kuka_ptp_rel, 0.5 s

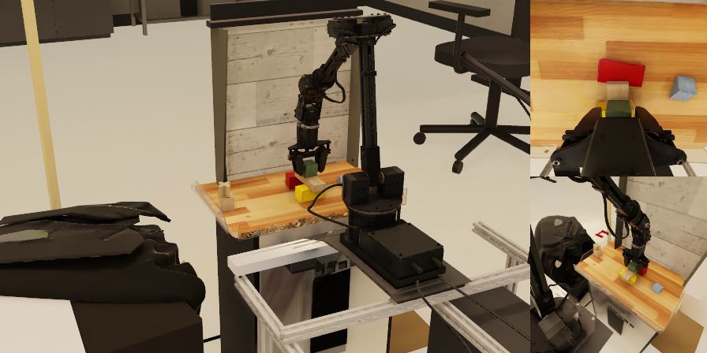R joints -6 11 32 1 48 -6, 279 -27 63, 1 0 -100, -1 -100 0, 39. Camera -925 641 639, 83 -39 -40, -43 -90 0

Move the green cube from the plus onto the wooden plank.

PTP_REL {A1 -0.07, A2 -4.03, A3 -3.45, A4 -0.22, A5 7.89, A6 0.10}
GRIP(51.5)
